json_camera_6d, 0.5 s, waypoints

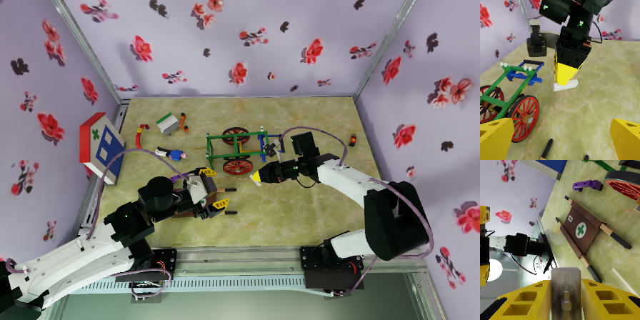R 56 57 770, -93 25 27, 29 5 96, 23. L -61 80 670, 83 -26 49, 44 84 -31, 78. Camera 847, 0 -50 -86
{"right": {"position": [0.056, 0.057, 0.770], "rotation": [-0.228, -0.966, 0.119, 0.292, 0.049, 0.955], "gripper": 0.023}, "left": {"position": [-0.061, 0.080, 0.670], "rotation": [0.335, -0.471, -0.816, 0.442, 0.843, -0.306], "gripper": 0.078}}

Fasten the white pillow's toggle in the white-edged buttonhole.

{"right": {"position": [0.019, 0.034, 0.715], "rotation": [-0.070, -0.963, 0.261, 0.067, 0.257, 0.964], "gripper": 0.000}, "left": {"position": [-0.063, 0.062, 0.663], "rotation": [0.258, -0.456, -0.852, 0.516, 0.810, -0.278], "gripper": 0.078}}
